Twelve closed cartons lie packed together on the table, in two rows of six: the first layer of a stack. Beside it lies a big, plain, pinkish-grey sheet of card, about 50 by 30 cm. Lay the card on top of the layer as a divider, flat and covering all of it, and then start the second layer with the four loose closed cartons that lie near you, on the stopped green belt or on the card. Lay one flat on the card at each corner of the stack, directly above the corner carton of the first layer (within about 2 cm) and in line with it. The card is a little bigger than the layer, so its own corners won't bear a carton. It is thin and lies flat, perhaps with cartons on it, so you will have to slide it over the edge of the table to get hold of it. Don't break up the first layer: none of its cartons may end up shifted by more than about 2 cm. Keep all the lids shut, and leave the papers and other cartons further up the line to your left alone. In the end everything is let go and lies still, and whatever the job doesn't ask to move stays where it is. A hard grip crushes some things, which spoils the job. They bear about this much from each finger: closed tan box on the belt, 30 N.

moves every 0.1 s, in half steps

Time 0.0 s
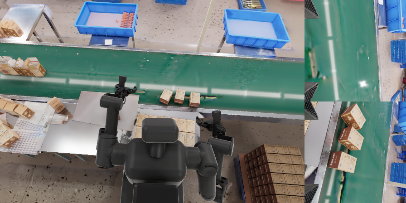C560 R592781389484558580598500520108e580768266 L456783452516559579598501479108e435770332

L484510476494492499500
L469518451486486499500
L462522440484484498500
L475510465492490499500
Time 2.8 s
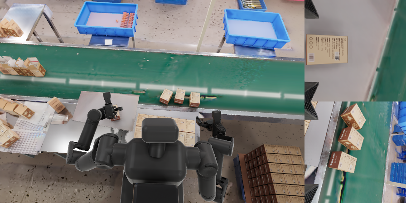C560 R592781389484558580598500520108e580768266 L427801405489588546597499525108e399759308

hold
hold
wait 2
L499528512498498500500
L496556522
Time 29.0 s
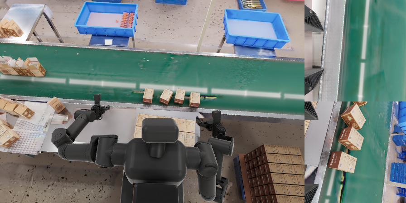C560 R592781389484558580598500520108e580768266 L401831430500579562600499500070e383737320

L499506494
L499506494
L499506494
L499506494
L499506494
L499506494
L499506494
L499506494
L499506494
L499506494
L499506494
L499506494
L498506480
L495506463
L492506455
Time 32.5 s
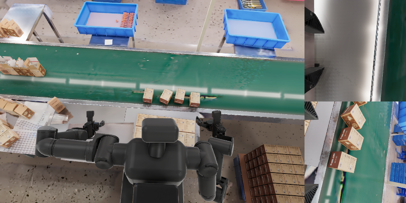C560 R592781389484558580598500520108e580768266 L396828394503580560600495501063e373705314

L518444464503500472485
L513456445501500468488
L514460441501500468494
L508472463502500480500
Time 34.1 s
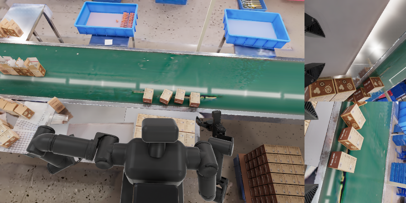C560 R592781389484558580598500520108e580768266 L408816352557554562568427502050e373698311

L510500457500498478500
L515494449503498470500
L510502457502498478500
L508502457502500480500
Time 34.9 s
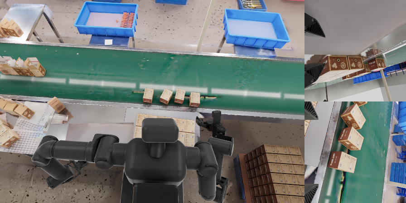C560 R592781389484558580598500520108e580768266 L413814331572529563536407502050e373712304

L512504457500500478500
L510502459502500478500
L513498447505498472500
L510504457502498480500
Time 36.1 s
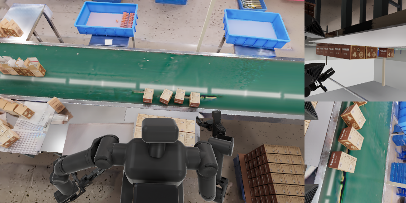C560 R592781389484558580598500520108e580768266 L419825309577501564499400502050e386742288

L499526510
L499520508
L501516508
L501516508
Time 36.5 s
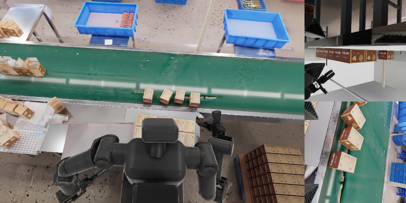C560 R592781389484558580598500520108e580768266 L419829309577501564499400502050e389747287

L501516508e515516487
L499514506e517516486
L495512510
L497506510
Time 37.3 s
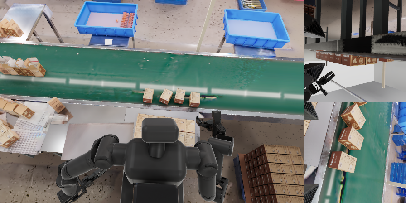C560 R592781389484558580598500520108e580768266 L419832308577501564499400502050e392750285

L499498510
L499498506
hold
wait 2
L498500520
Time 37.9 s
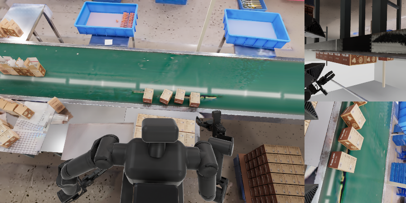C560 R592781389484558580598500520108e580768266 L419832310577500564499400501050e392750286

L496498538500496500500
L495496548
L498496546500496500500
L498496538
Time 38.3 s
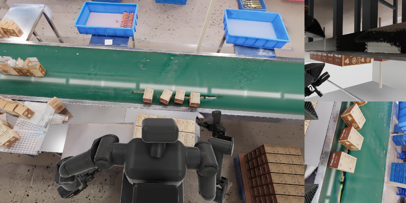C560 R592781389484558580598500520108e580768266 L418832318576501565500400501050e390748288

L500496526
L501498512500498500460
L499500506500498500460e503500492
L500500500500500500460e503502490
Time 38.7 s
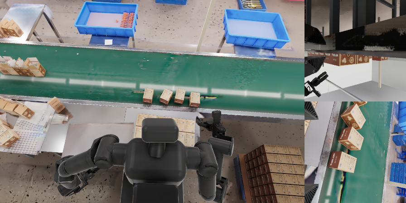C560 R592781389484558580598500520108e580768266 L418831321576500566500400501017e389747289

L498500500500498500476
L500500498500500500489
hold
hold
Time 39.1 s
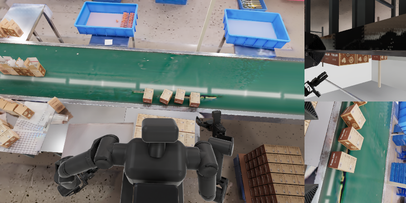C560 R592781389484558580598500520108e580768266 L418831321575500566500400500002e389747288

hold
hold
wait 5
L498480502
L498458504502500500498
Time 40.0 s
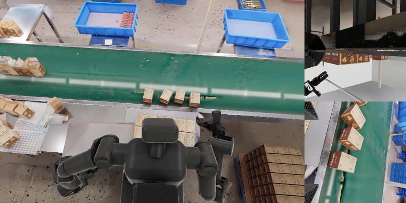C560 R592781389484558580598500520108e580768266 L418829321576500565500400501002e387745289

L493444507
L495444510504498498498
L495436514
L494428518
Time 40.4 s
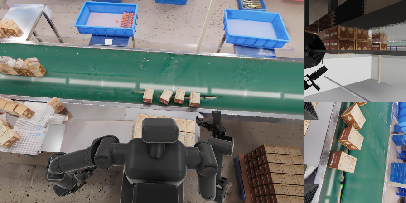C560 R592781389484558580598500520108e580768266 L418817322575499566499400499002e380733291

L494422524
L496420526
L498450518
L499482508
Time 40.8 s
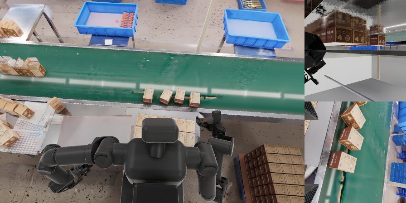C560 R592781389484558580598500520108e580768266 L417806326575499566499400499002e375721297

hold
L498498504
L498498504
hold
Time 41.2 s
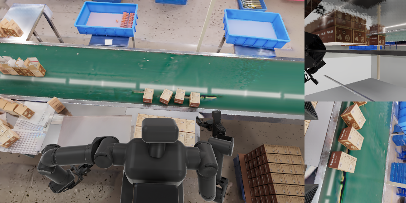C560 R592781389484558580598500520108e580768266 L417806326575499566499400499002e375721297

hold
L529500507
L559500512502502500498
L575496513
L545496508
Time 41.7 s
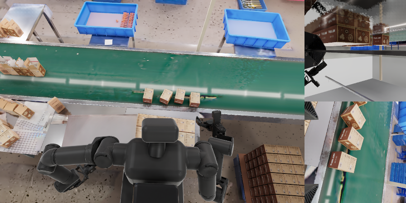C560 R592781389484558580598500520108e580768266 L427806328576499565500400499002e375721297

L547496509
L561500510500502500498
L577496513
L547496509
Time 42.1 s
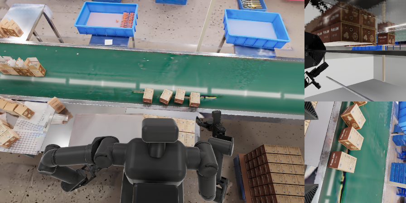C560 R592781389484558580598500520108e580768266 L438806330576499565500400499002e375722297

L547496509500502498498
L561500510
L575496513
L547496509
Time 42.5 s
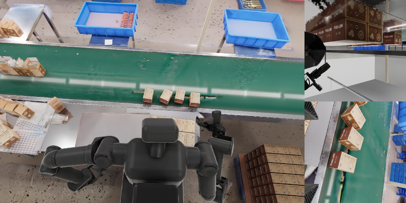C560 R592781389484558580598500520108e580768266 L450806331577499564500400499002e376725296

L547496509502502498498
L561500510
L575496511
L548496507500502498498
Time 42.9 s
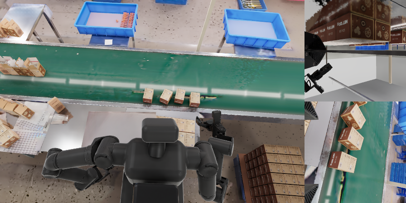C560 R592781389484558580598500520108e580768266 L461806333578499563500400499002e378729293

L548496507
L562500508
L577494509
L548496507
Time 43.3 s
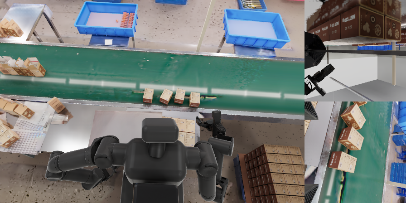C560 R592781389484558580598500520108e580768266 L472806335578499562500400499002e380733291

L548496507500502498498
L562500506
L578494507502502498498e525536472
L548496505e518522478
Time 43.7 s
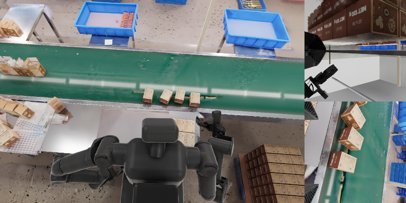C560 R592781389484558580598500520108e580768266 L484806336579499561500400498002e384739288

L546498506
L562502506500502500498
L576496507
L548496505
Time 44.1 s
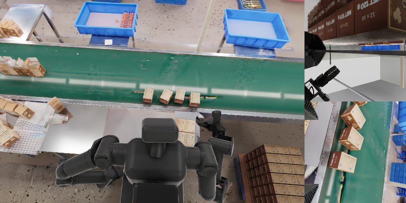C560 R592781389484558580598500520108e580768266 L495806337579499561500400498002e388745285

L548496503500502498498
L562500504
L578498505500504498498
L548500503
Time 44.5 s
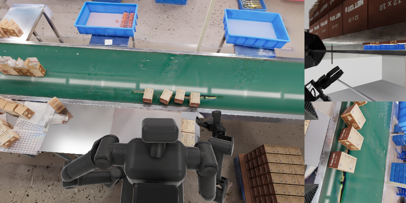C560 R592781389484558580598500520108e580768266 L507806338580499559499400499002e394751283

L548500503e530524485
L562502502e540532480
L576498505
L546500504
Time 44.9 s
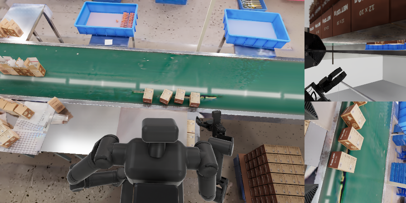C560 R592781389484558580598500520108e580768266 L518806339581499559499400499002e401757281

L548500503500504500498
L562506502
L576500503
L550502501
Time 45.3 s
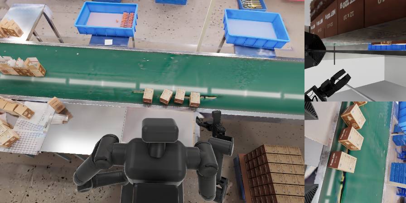C560 R592781389484558580598500520108e580768266 L529806340581499558500400499002e408762280

L538510498
L537518495
L541516496
L532514497
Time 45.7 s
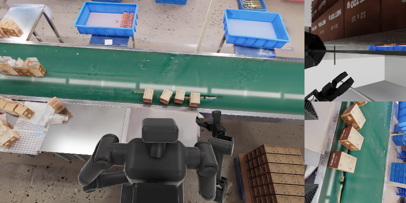C560 R592781389484558580598500520108e580768266 L536809339581499558500400499002e415766280

L526510497
L522508496
L520508496
L518506498
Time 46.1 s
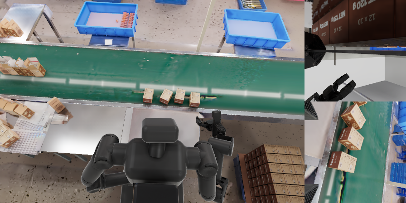C560 R592781389484558580598500520108e580768266 L540811339581499558500400499002e418768280

L512504497
L506508499
L504512498
L504510498e507500493
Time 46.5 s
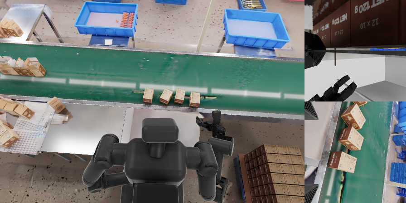C560 R592781389484558580598500520108e580768266 L541813339582499558500400499002e420768280

L504504498e505498490
hold
hold
hold
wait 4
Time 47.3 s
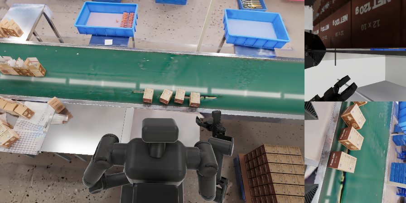C560 R592781389484558580598500520108e581768267 L541813339582499558500400499002e421768279

R498510522493498505500 L500502500498502500528
R498520544487496511500 L500502500498502500528
R496516560487492513500 L498502502500500500524
R496514562487492513500 L498502502500500500510
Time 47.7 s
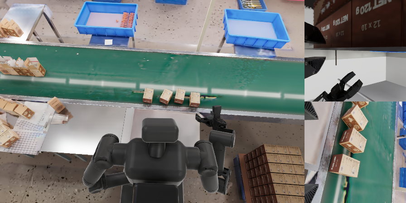C560 R592785396477563574597509522108e588769279 L541813339582499557499400499028e420768279

R496520566485494515500 L473502485
R495522570482494516500 L447502471
R496516558487494513500 L447506469
R500514558488502501500 L451502471
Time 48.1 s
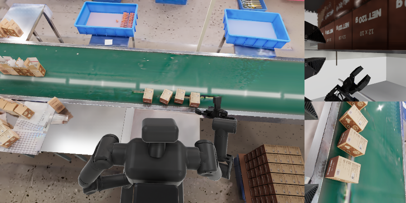C560 R591790408469569566595520523108e595768297 L533813334582499557499400499029e414764277

R498524562484512494500 L445500469
R491522569485518491500 L437504464
R498520562481522486500e561446578 L439502466
R507516557481524484500e543452580 L456472480
